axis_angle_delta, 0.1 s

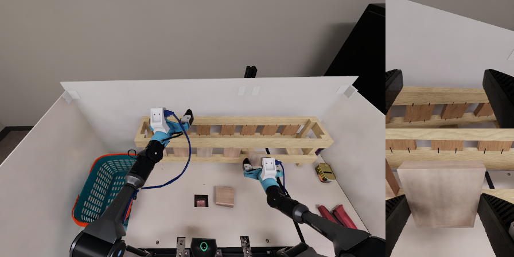R 374 -234 301, 92 -1 -38, -1 -100 2, 77. L 469 140 538, 95 -30 -10, -26 -93 27, 94. Camera -49 71 1009, 67 1 -74, -1 -100 -2

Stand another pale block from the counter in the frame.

right position: 0.5 0.0 0.3; rotation: 0.92 0.02 -0.39 0.8; gripper: 3.7
left position: 0.0 0.0 0.0; gripper: 9.5
